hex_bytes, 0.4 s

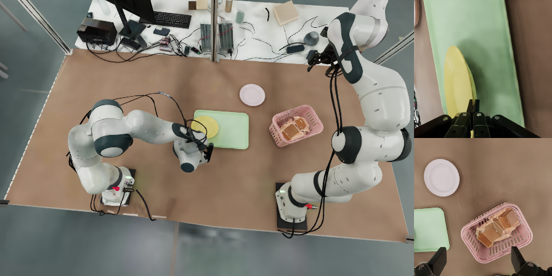R 551 806 647, -7 99 -10, 99 5 -15, 88. L -21 1217 457, 19 68 71, -21 73 -64, 2. Camera 1266, 1 94 35, 100 -1 0

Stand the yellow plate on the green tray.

8008008008008008000007FE8048067F98007FCFFF
